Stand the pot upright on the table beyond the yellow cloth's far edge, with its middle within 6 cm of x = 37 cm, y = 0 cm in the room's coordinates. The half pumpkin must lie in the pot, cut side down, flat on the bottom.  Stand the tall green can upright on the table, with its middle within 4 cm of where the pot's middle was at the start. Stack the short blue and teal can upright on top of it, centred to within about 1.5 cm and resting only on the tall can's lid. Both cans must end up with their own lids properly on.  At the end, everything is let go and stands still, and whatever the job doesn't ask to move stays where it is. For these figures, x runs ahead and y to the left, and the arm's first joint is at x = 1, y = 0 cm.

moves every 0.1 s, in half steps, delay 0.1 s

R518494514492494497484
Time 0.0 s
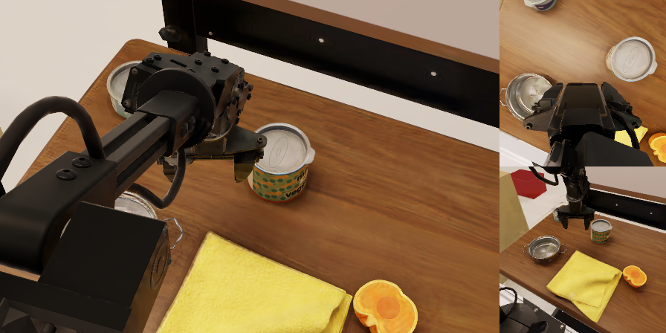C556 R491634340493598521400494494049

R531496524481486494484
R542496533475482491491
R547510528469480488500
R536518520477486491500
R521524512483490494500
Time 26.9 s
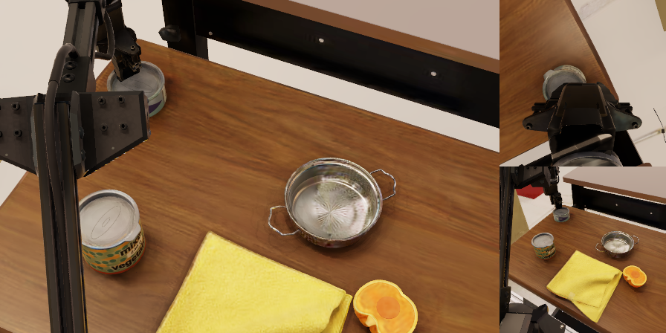C556 R464644384498600503559503419033

R502514500
R502516500
R502516500
R502516500
R500516500
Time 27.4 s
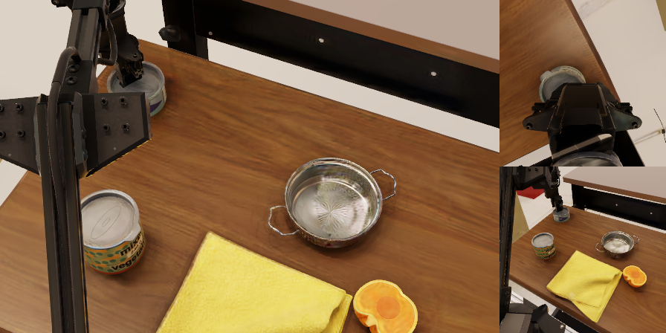C556 R464648384498600503559503419033

R502516500
R502514500
R500512500
R500510498
R500512498
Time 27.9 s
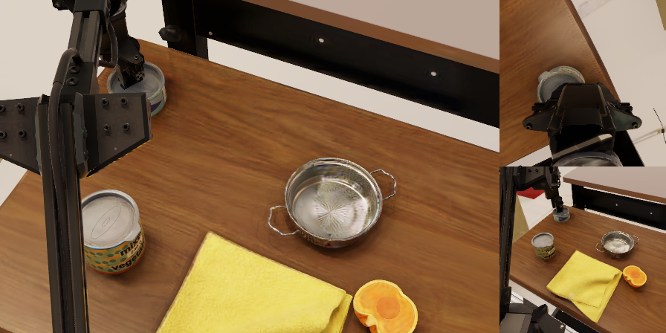C556 R464648385498600504559504419033

R502510498
R500510498
R500500500
R500500500
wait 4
R500502498500500500466
R500502498500500500466
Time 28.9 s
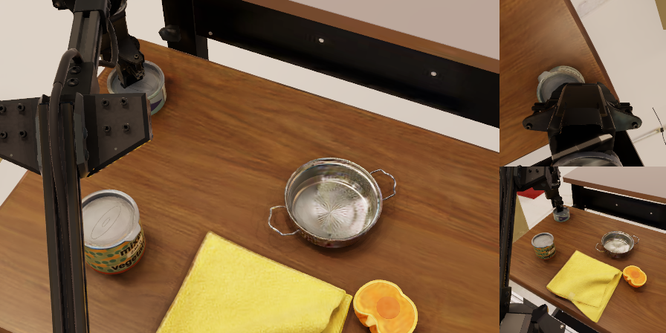C556 R464648385498600504559504419027

R498500498500500500480
R498500498500500500493
R496502498500500500494
R498500498500500500494
hold
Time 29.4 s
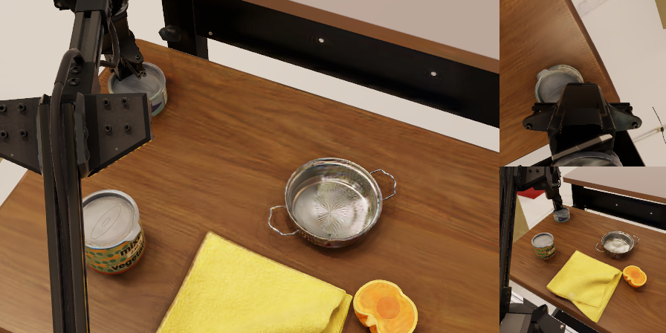C556 R465648385498600504559505419007

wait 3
R500494500
R500486500
R500466500
R500450500500502500494
R499422492502508500494
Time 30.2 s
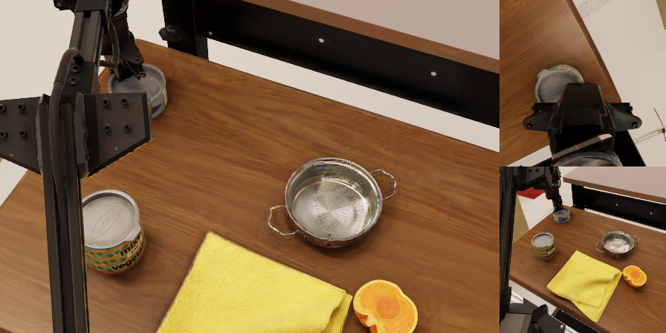C556 R465648384498600502559502419007

R498404484504512500494
R498396470508514499494
R499408456506514499494
R499430443506514501494
R499442443508514501494
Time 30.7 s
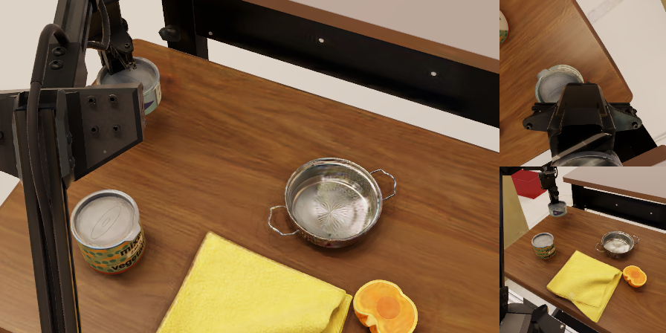C556 R466635374499600497549498413007

R497452439508514499494
R495460439508514499494
R492466433508514499494
R492468427508514499494
R493470423508512499494
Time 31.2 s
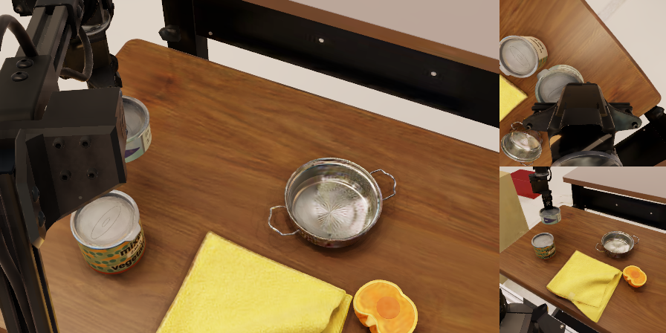C556 R465631356499600496536497407007

R495474423510512499494
R495480437510508499494
R495486453510506499494
R497494475508504501494
R497500490506502501494
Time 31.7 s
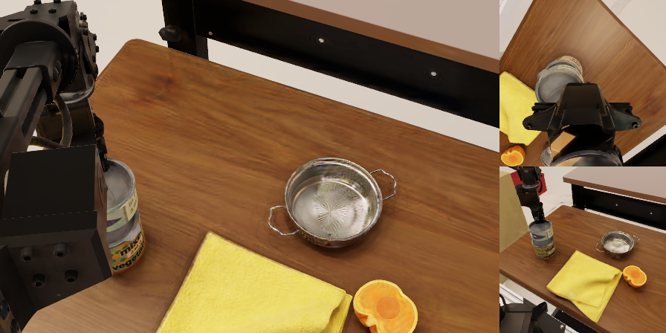C556 R465631339499600497527497404007

R498498504508500501494
R497498508508500501494
R497492510508500501494
R497488508506500501494
R497488510506500501494
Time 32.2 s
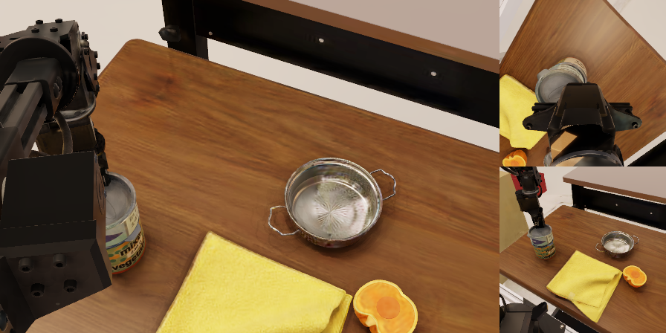C556 R465633338499600498527498404007

R497488510506500501494
R497488510
R497486510506500501494
R497490506
R498492504
R500494504
R500498502
hold
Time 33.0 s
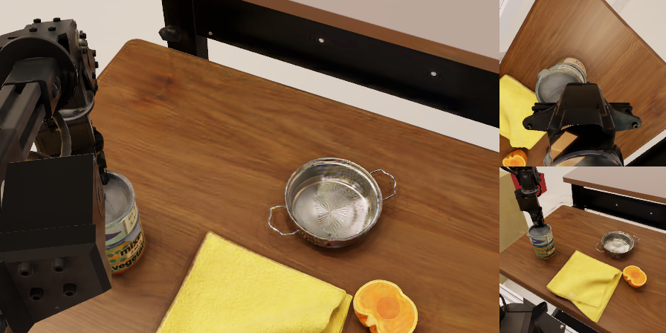C556 R464633338499600498527499404007

R500504502
R500510500
R500512502
R500516500
R500518498
R500518498
R500520496
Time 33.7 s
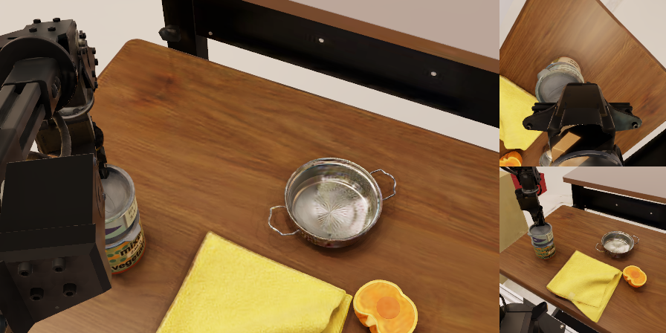C556 R464633339498600503527503404007

R500522496
R500516496
R500510496
R500510496
R500510496
R500510496
R500510496
R500500500500500500494
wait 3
R500496500500500500540
R500492500500500500540
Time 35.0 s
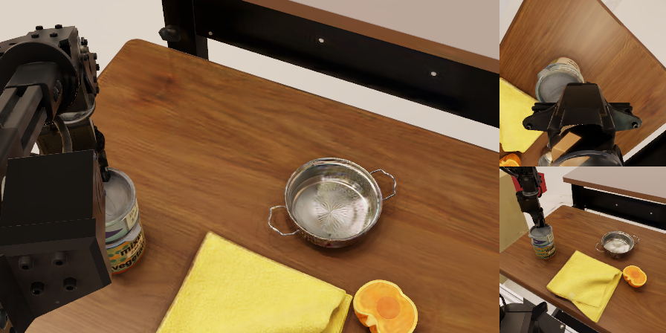C556 R464634340498600503527503404015

R500472500504500502534
R502450500506500503514
R534438484507512509500
R566434467506524517500
R589448460501536522500
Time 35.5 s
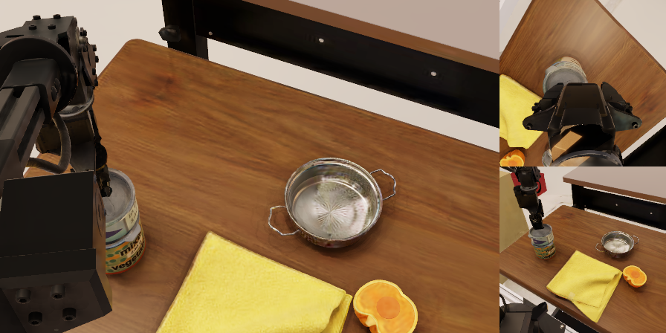C556 R468627337494600505523506403048

R604470454495544524500
R604486454493546525500
R598490455493548527500
R594492457497546530500
R587490458500544530500
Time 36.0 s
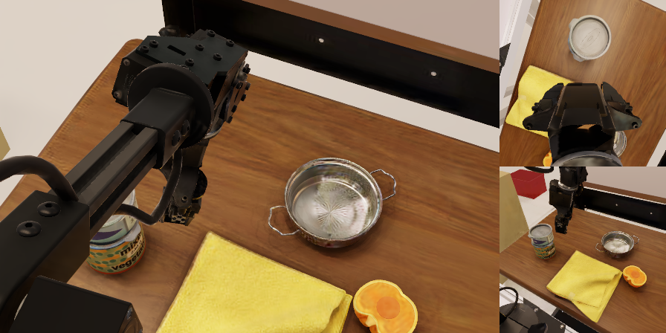C556 R487624328475597504493503400048

R588492456504546531500
R586494456508546533500
R588494456512546534500
R588496456516546534500
R594494453523546531500
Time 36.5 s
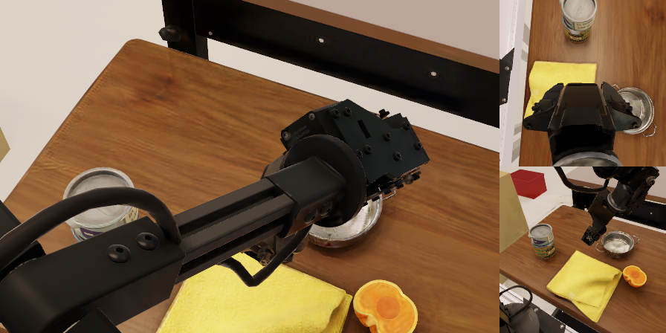C556 R505623318454586522460502408048

R598492451529546530500
R607502446535546530500
R613514443539544531500
R597540447534538532500
R576560455530532536500
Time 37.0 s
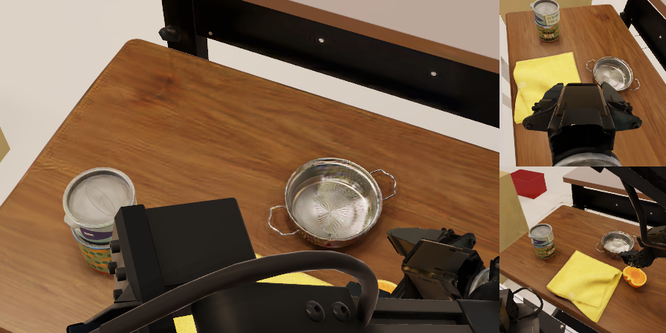C556 R527625309447562558432510427048

R548568469526520535500
R538576468522520535500
R500500500500500500500
R500500500500500500500
hold
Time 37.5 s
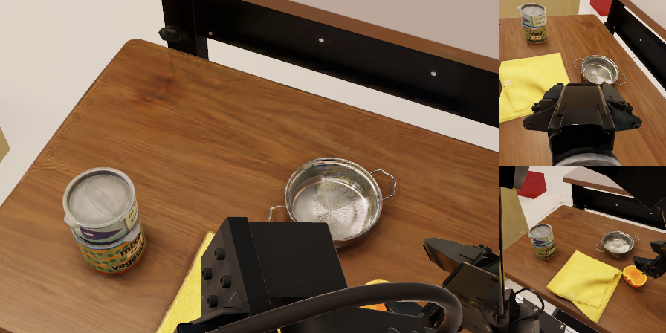C556 R531628310446553565429513431048

R500494502
R502494500
R502498500500492498500
R504504500498484500500
R502508500498482502500
R502508502500482504500
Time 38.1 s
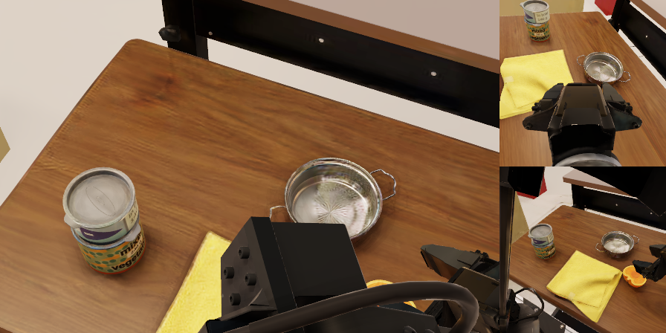C556 R532629310444555562432511428048

R500508500500482504500
R500508500500484504500
R502506500500486502500
R502506498500486504500
R502506498502486502500
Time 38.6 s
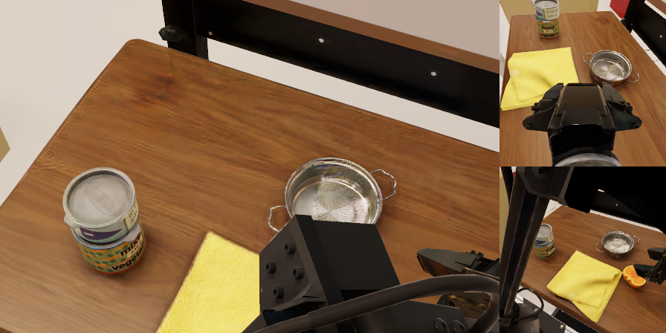C556 R532632310436553555439507421048

R502506498502488504500
R504506498502490504500
R504506496502490504500
R502506496502492504500
R502508496502494504500
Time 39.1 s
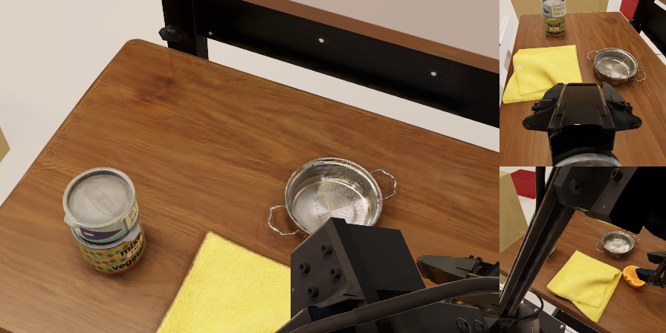C556 R533636310430551550444504417048

R503506494504494504500
R505504495504496504500
R505506493504500504500
R507504493504500504500
R507504491505502505500
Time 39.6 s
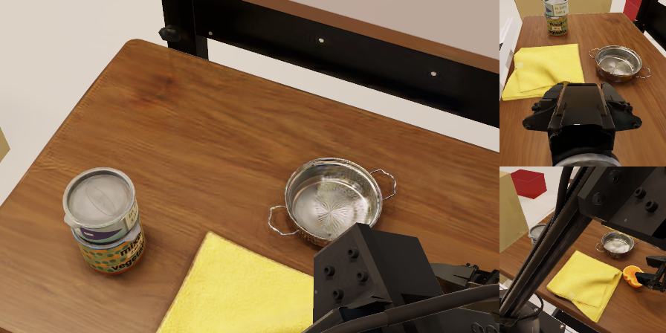C556 R533639310427548549445502417048

R507504491507504507500
R507502491507506505500
R509502489507510505500
R509502489507512507500
R509502489507512507500
